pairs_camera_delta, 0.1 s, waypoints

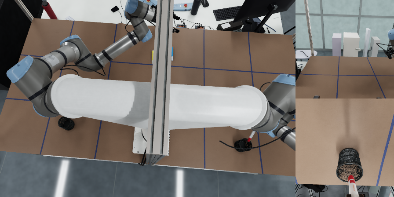R 689 191 1288, -5 76 65, 100 8 -2, 16. L 183 -426 1176, 90 22 38, -8 94 -33, 87. Camera 1522, 0 -33 -94

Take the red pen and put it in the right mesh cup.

R: position x=+0 y=+21 z=+30 rotation rx=+0.0 ry=+0.3 rz=-0.2 grip=-16 | L: position x=+0 y=-1 z=+0 rotation rx=-0.1 ry=+0.0 rz=-0.2 grip=+1
